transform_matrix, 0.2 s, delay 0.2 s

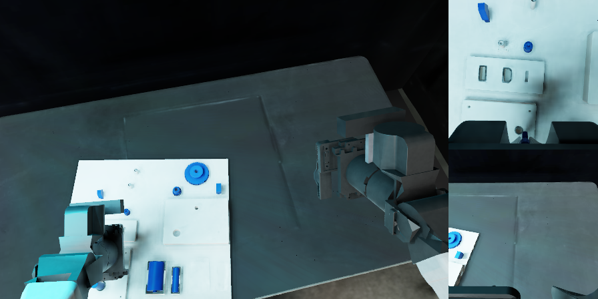R 335 -253 218, 72 0 -69, -1 -100 -1, 73. L 290 201 48, 34 -5 -94, -14 -99 1, 9. Camera 145 9 794, 44 -11 -89, -22 -98 1
right matrix: 0.689 -0.006 0.725 0.335 -0.008 -1.000 0.000 -0.253 0.725 -0.006 -0.689 0.218; gripper: 0.073
left matrix: 0.931 -0.135 0.340 0.290 -0.125 -0.991 -0.053 0.201 0.344 0.007 -0.939 0.048; gripper: 0.009

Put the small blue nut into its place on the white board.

right matrix: 0.690 -0.006 0.723 0.335 -0.008 -1.000 0.000 -0.253 0.723 -0.006 -0.690 0.218
left matrix: 0.918 -0.140 0.371 0.293 -0.130 -0.990 -0.053 0.208 0.375 0.000 -0.927 0.054; gripper: 0.000
